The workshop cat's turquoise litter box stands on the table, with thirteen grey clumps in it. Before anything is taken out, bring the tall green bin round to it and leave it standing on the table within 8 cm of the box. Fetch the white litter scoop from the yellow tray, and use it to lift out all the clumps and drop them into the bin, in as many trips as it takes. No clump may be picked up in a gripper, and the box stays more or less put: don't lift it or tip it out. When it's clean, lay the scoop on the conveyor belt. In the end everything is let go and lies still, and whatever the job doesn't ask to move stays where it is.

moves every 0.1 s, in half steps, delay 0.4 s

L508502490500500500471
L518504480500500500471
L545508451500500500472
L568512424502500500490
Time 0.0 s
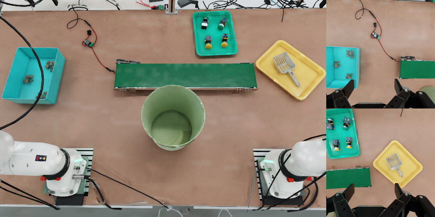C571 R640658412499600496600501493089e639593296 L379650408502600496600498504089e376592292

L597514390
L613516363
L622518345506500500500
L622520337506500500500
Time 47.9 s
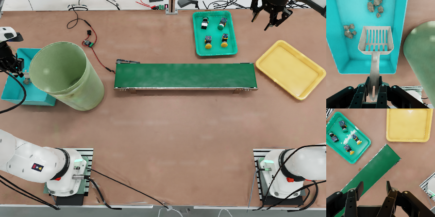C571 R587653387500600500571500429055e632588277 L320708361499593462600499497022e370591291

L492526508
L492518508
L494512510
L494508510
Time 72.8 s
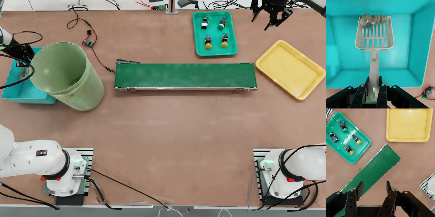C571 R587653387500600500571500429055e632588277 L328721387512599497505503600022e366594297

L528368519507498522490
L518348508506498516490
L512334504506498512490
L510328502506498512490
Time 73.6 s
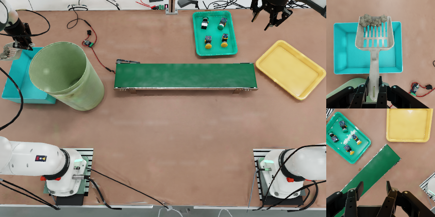C571 R587653387500600500571500429055e632588277 L335688393484599500504501600022e371588280

L601426474
L625452461502500500490
L643470449
L651482442504500498490
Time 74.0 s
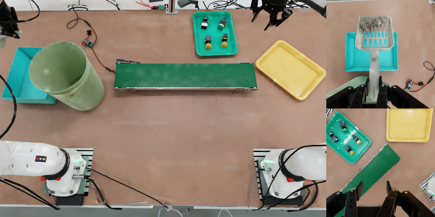C571 R587653387500600500571500429055e632588277 L338669391480598500503501600022e372587274

L656488434504500496490
L656490430504500494490
L658490428504500490490
L662490428504500488490
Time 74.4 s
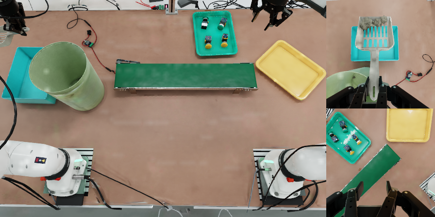C571 R587653387500600500571500429055e632588277 L357661386480598499503502600022e373586267

L652492434504498488490
L640492437504498488490
L607494451502498490490
L581496462502498490490
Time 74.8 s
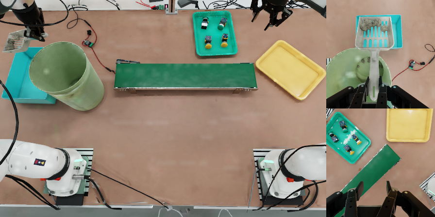C571 R587653387500600500571500429055e632588277 L378660377480598500504501600022e374586259

L551496475502498492490
L534498483502498492490
L526498485502498492490
L524498487502498492490
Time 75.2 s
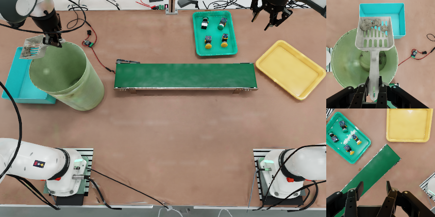C571 R587653387500600500571500429055e632588277 L394659371482598500504500600022e375586255

L524496487502498492490
L524496487502498492490
L520496488502500494490
L512496492
L504498496
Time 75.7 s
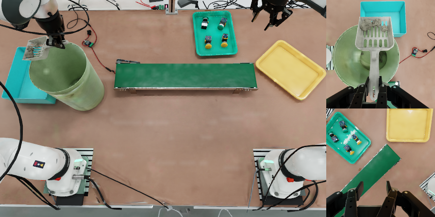C571 R587653387500600500571500429055e632588277 L396660370482598500504500600022e375587254

hold
L498502506
L498504508
L500502508
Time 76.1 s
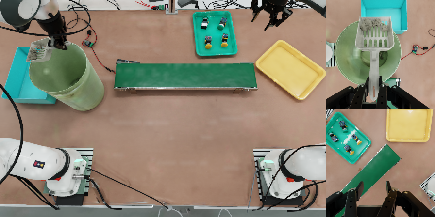C571 R587653387500600500571500429055e632588277 L399659368485599501504500600022e375587253

L500502506
L502502504
L502502504
hold
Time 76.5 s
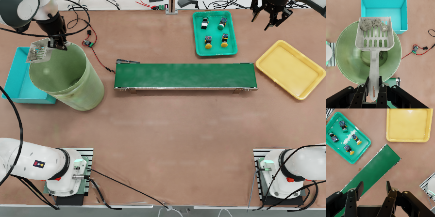C571 R587653387500600500571500429055e632588277 L398659368485599501503499600022e375587252

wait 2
L512500498
L524500495
L557498479498500498490
L585496468500498496490
L597486460498498486490
L599478456499498474490
L559460463499498452490
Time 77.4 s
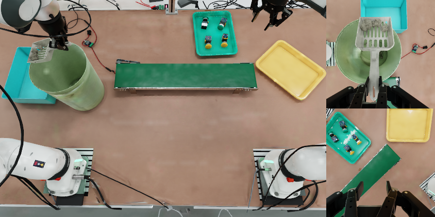C571 R587653387500600500571500429055e632588277 L401659367486599501504499600022e375587252

L521444474500498434490
L466432483500500418490
L430430484502500406490
L406436484502502404490
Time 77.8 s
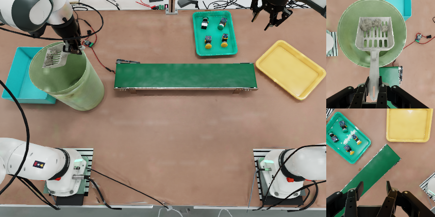C571 R587653387500600500571500429055e632588277 L415659363495600500504501600022e375587251

L398442480502502404490
L415456476500504418490
L435464478500506432490
L480460482499506466490
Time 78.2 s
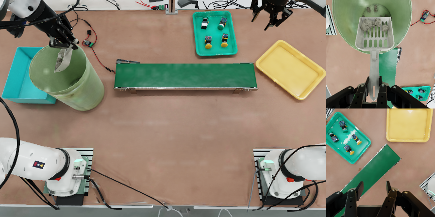C571 R587653387500600500571500429055e632588277 L412650363536593499501500600022e369588246

L516452486498508492490
L572442494500508520490
L608432499499506538490
L644458505499504554490
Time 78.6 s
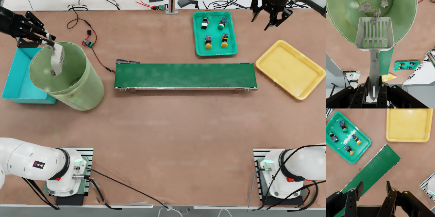C571 R587653387500600500571500429055e632588277 L396643362570571501500499600022e362590243

L660492516498502566490
L667530526500500570490
L669558540498498570490
L665576552498498570490
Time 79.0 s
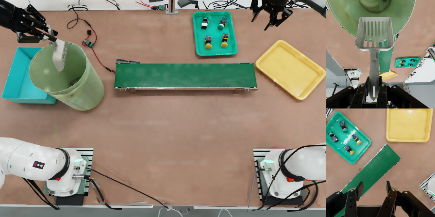C571 R587653387500600500571500429055e632588277 L406636362566575500502498600022e364589243

L663584560498498570490
L653590564498500568490
L646594566498500566490
L629612563499498558490
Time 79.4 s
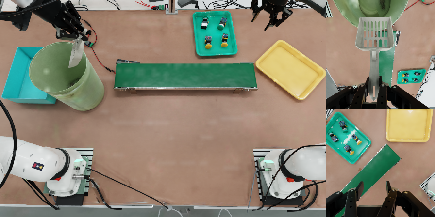C571 R587653387500600500571500429055e632588277 L436641363534594501502498600022e373588251

L611628559499498552490
L589650552499496546490
L573662546501496544490
L565670540501496542490
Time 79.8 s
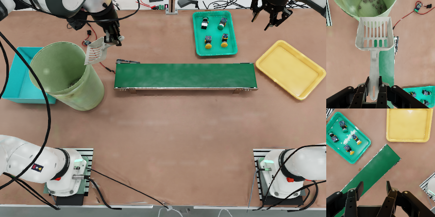C571 R587653387500600500571500429055e632588277 L456654368506600501503499600022e383587269

L563672538503498540490
L563672536503498540490
L563672538505498540490
L555664537505498538490
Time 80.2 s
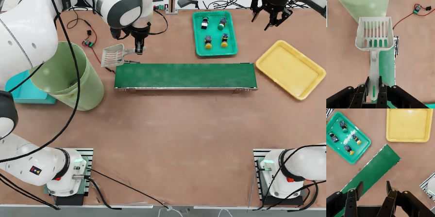C571 R587653387500600500571500429055e632588277 L470679374485599499502501600022e397595290

L547654539507498534490
L533628535507500528490
L521604531507500522490
L509570526510500516490
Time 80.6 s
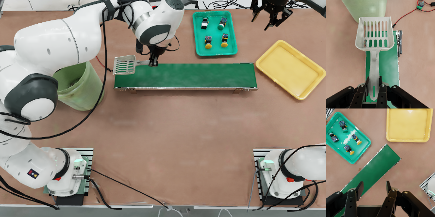C571 R587653387500600500571500429055e632588277 L479707376469595498501503600022e410608305

L501544522510500512490
L498522520512502510490
L498512520512502510490
L500508518512502508490
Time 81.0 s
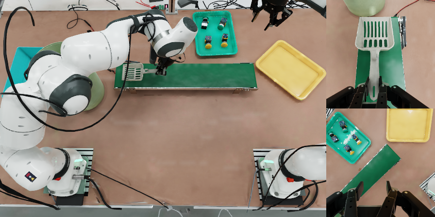C571 R587653387500600500571500429055e632588277 L485732378460591496500505600022e422625313

L502512516512504508490
L502512516512504508490
L502514516512504508490
L502510516510504508533e524512485
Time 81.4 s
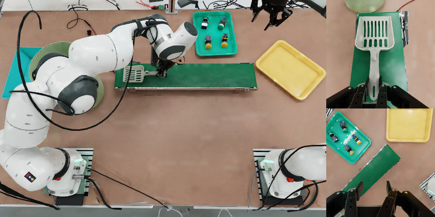C571 R587653387500600500571500429055e632588277 L485735379459591495499505600022e424629314

L502508516510504508533e524512485
L504506514510504506533
L508502506506502504522
L508498504504502504509
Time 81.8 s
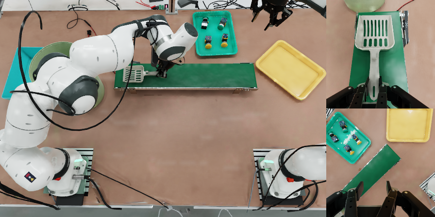C571 R587653387500600500571500429055e632588277 L485736379458591496499504600022e424629314

L504496504
hold
L494498500
L492498498
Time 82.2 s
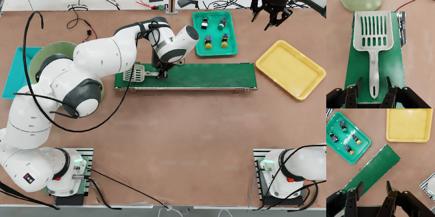C571 R587653387500600500571500429055e632588277 L485737381456590500501501600055e426630313

L494498498
L496498496
L500500498
L504490498
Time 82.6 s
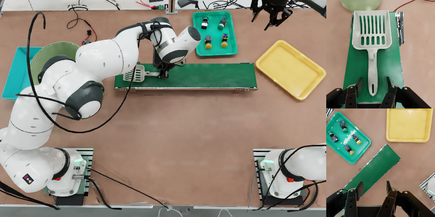C571 R587653387500600500571500429055e632588277 L485737381455590501501499600055e428631312

L508482498
L518448496
L524416497
L528386495
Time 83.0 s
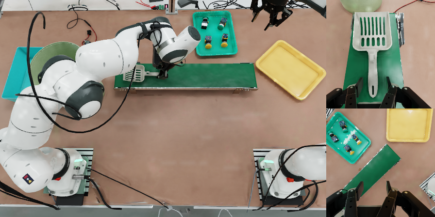C571 R587653387500600500571500429055e632588277 L485737381455589500500500600055e428631312

L526366495
L518382494
L510406494
L504448494
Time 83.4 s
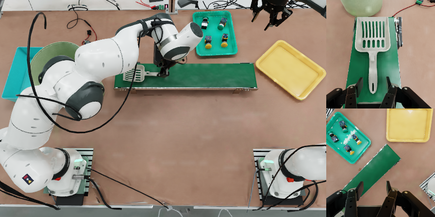C571 R587653387500600500571500429055e632588277 L486731382454589500499499600055e428631312

L502480494
L500496494
L500500492
L500500494
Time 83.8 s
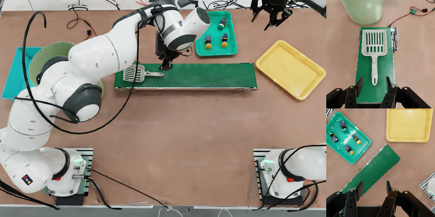C571 R587653387500600500571500429055e632588277 L489713382454589501499499600055e428629310

L500500494
L500500494
L498500496
hold
L496500498
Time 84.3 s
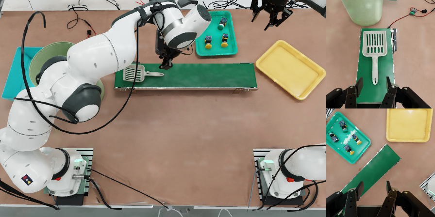C571 R587653387500600500571500429055e632588277 L489712381455589501500499600055e428628310

L496500500
L496500500
hold
hold
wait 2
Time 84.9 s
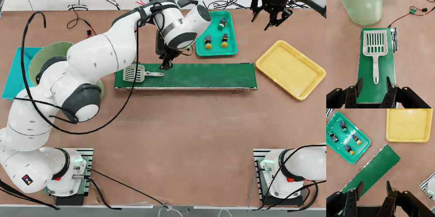C571 R587653387500600500571500429055e632588277 L490712381455589500500500600055e428628310

hold
hold
hold
hold
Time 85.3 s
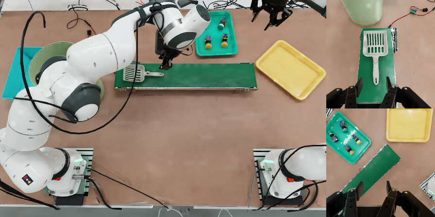C571 R587653387500600500571500429055e632588277 L489712381455589500500501600055e428628310

hold
hold
hold
hold
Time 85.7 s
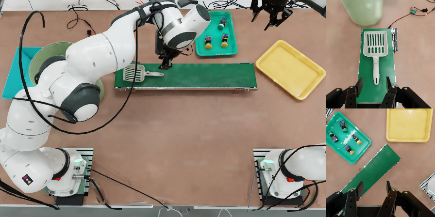C571 R587653387500600500571500429055e632588277 L489712381455589500500500600055e428628310

hold
hold
hold
hold
hold
